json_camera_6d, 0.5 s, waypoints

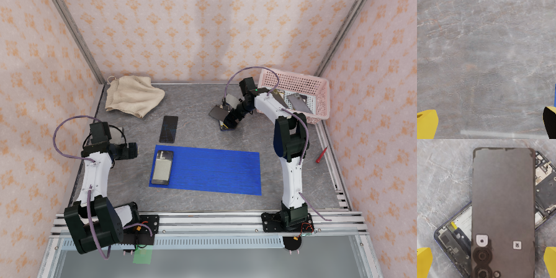R 109 -109 1100, -45 26 85, 51 -71 49, 93. L -357 49 935, -6 3 100, 99 -8 6, 86. Camera 945, 2 -50 -86
{"right": {"position": [0.109, -0.109, 1.100], "rotation": [-0.731, -0.656, -0.188, 0.508, -0.708, 0.491], "gripper": 0.093}, "left": {"position": [-0.357, 0.049, 0.935], "rotation": [-0.082, -0.996, 0.021, 0.995, -0.080, 0.059], "gripper": 0.086}}

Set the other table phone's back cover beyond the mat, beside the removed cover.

{"right": {"position": [0.113, -0.118, 1.107], "rotation": [-0.717, -0.652, -0.247, 0.526, -0.738, 0.422], "gripper": 0.093}, "left": {"position": [-0.357, 0.048, 0.934], "rotation": [-0.081, -0.997, 0.021, 0.995, -0.079, 0.059], "gripper": 0.085}}
